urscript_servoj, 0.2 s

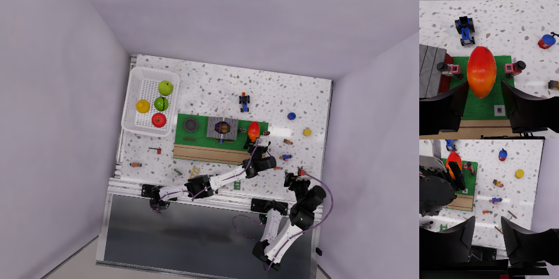R joints -26 48 61 -60 -26 -24, 211 -336 237, 75 11 -65, 15 -99 0, 52. L joints -65 142 120 -27 -56 -44, 362 -168 76, 91 3 -42, 3 -100 -2, 67. Camera 274 52 1429, 4 1 -100, 13 -99 -1
servoj([-0.4542, 0.8302, 1.0696, -1.0439, -0.4558, -0.4152]) # right
rq_move(101) # right
servoj([-1.1307, 2.4854, 2.0883, -0.4799, -0.9829, -0.7643]) # left
rq_move(57) # left

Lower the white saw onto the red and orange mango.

servoj([-1.1376, 2.4292, 2.0897, -0.5441, -1.0064, -0.7797]) # left
rq_move(59) # left
